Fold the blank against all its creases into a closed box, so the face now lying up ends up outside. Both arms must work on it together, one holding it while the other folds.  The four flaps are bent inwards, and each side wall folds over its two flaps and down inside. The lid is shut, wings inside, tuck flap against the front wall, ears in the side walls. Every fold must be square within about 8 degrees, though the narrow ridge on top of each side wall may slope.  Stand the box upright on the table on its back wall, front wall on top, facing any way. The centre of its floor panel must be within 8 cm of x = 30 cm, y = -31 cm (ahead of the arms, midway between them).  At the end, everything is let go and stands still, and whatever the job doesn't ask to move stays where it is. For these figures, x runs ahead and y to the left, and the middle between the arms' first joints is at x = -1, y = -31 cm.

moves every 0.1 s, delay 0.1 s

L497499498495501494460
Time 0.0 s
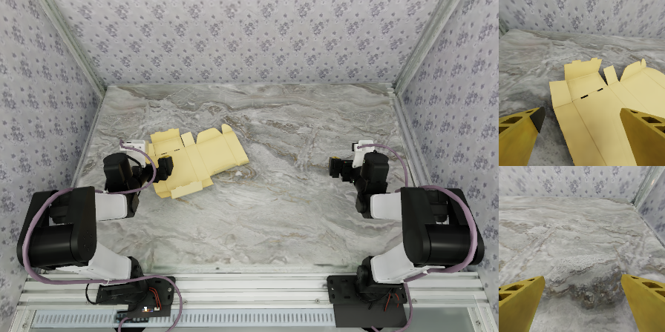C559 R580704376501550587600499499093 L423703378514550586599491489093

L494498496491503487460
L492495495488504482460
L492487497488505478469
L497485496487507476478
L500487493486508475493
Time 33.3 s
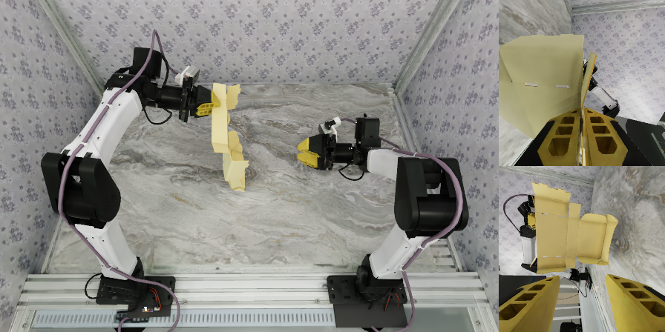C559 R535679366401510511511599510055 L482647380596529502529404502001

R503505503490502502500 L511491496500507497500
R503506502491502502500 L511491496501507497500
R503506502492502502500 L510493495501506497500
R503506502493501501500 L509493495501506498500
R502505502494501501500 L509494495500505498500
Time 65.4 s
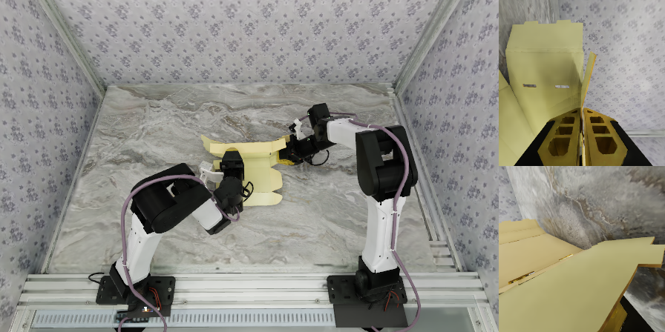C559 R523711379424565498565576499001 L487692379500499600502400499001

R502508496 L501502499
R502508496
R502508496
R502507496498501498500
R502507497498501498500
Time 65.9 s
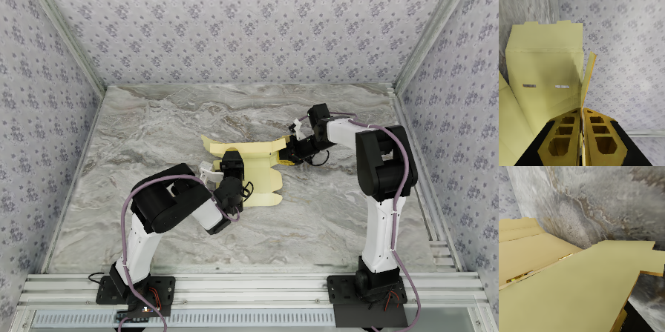C559 R523711378424565498565576500001 L487692379500499600502400499001

R502507497498501498500
R502507497497501498500
R502507497497502498500
R502506497497502498500
R502507497497502498500
R502506497497502498500
R502505497497502498500 L500501503
R502504497497502498500 L500501505
R502503497497502498500 L501501508
R502502497497502498500 L501501510
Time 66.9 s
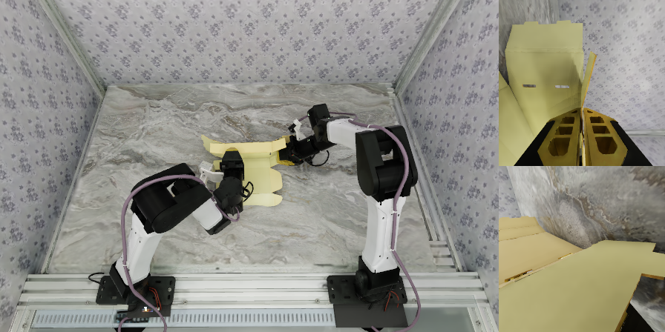C559 R523711378424566498565576502001 L487692379500499600502400499001

R502502497497502498500 L501501509
R502503497497502497500 L501502506
R502503497496502497520 L501502504
R502503497496502497520 L501502504
R502501499497503498515 L501502503
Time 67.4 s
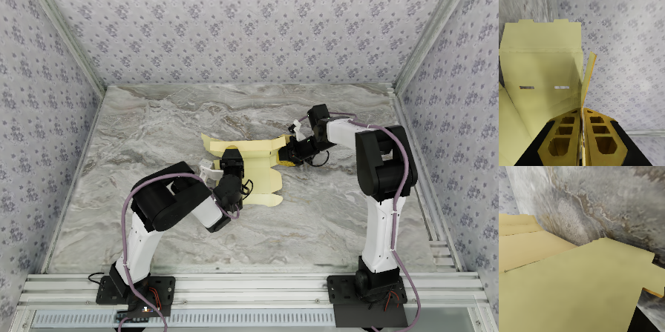C559 R523713376426567495567574501012 L487692381501499600502400499001

R503493510502504501500 L499502503
R504491513503505501500 L497502502
R504491513503505501500 L496501502
R512484513503505501500 L495501501
R520477513503505501500 L495500501
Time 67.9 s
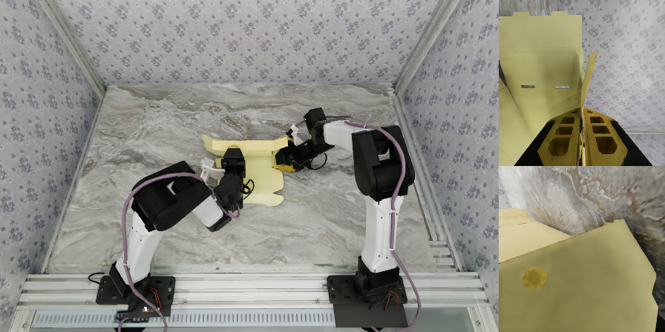C559 R522714374427568492568573500019 L488692381503499600502400499001

R527470513503505501500 L495500500
R532463513502505501500 L496501500
R530461511504505501500 L496500500
R524459509508505502500 L496501500
R511460508517500503500 L497500500
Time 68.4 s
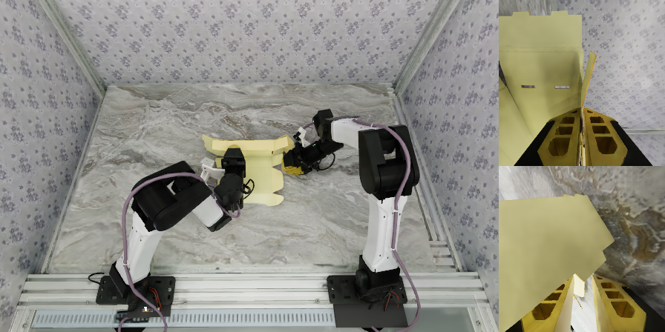C559 R529714371428568488569572494020 L488692382503499600502400499001

R502462506525496504500 L497500500
R498466506530493504500 L497501500
R495470511534492504500 L497501500
R491470515537490504500 L497501500
R490469518539490505500 L497501500
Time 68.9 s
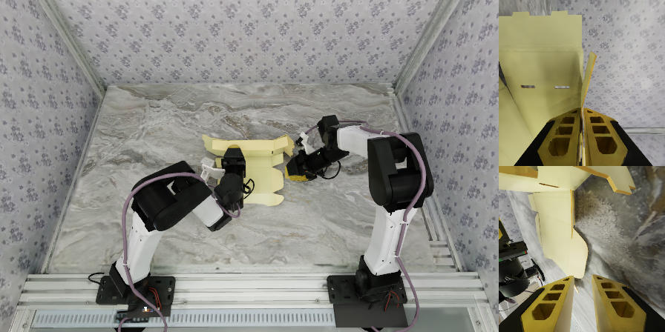C559 R530711362429569489569572510020 L488692382503499600501400499001

R490468519540490505500 L497500500
R490468520540490506500 L497501500
R489467520541490506500 L497501500
R489467521541490507500 L497501500
R488466520541490507500 L497501500
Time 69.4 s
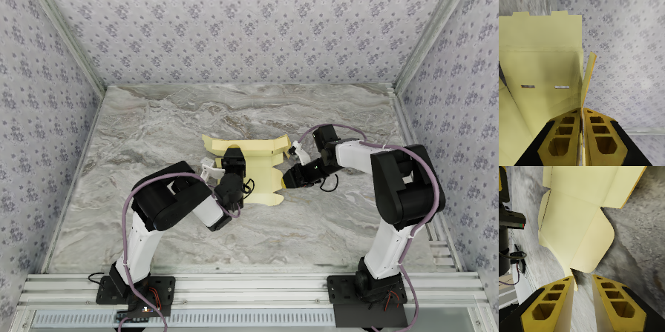C559 R527711355429571495564567537020 L488692382503499600501400499001

R488465521541490507500 L498500500
R487464522541490507500 L498501500
R486463521541490507500 L498501500
R482468523541490506480 L498500500
R478472525541490505480
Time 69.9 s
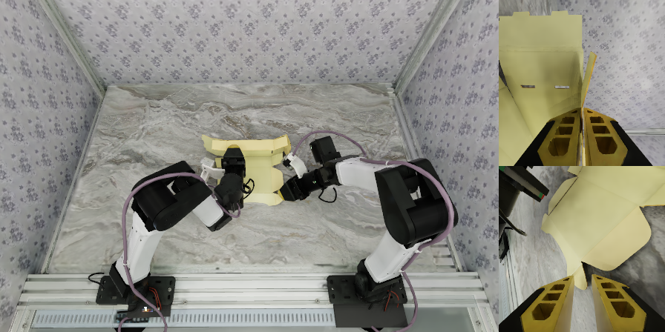C559 R524711348429570502553552568013 L488692382502499600501400499001

R474477528541491504493 L498501500
R471479530541493503500 L498501500
R470480532541494503500 L498500500
R468481533541494503500
R477485532533498504500
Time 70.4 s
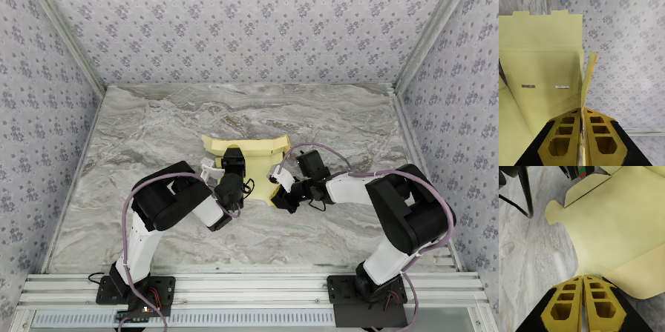C559 R515715345430571511539525589000 L488692382502499600501400499001

R486490532524502505500
R495495530516505505500
R499500526511506504500
R502500522508506503500
R504500519505507502500
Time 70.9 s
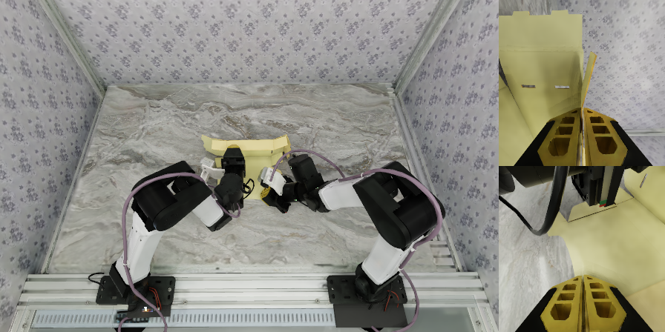C559 R509716348426564520532507594000 L488692382502499600501400499001

R513487520504507501500
R522475521503507500500
R527462523503506500500
R524462523503507501500
R522456530506504507500
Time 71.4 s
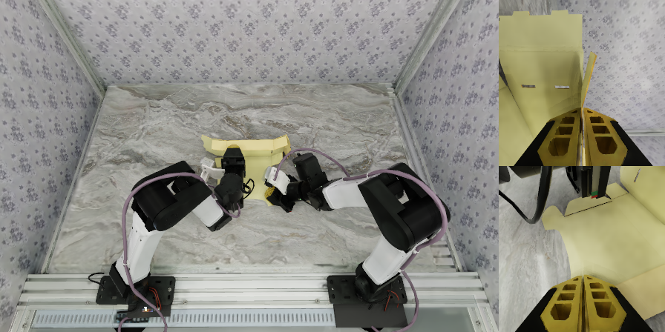C559 R515716349429568520534508594000 L488692382502499600501400499001

R519447539511501513500
R523440547513500517500
R512441541515499517500
R510440540517497519500
R514441540517495522500
